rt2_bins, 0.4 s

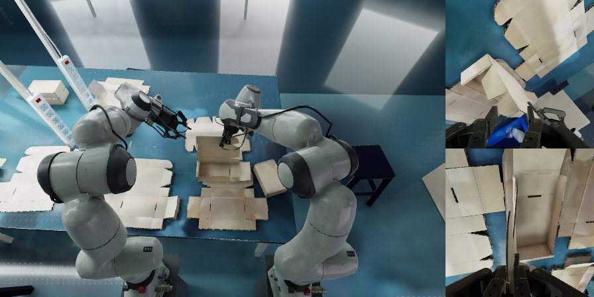R 561 -6 184, -15 35 -92, -99 0 16, 3. L 572 167 261, -2 -67 -74, 81 -44 38, 45. Camera -138 -7 1170, 56 0 -83, 1 -100 1

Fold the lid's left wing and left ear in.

0 128 128 128 128 128 128 254 128 125 129 135 131 133 122
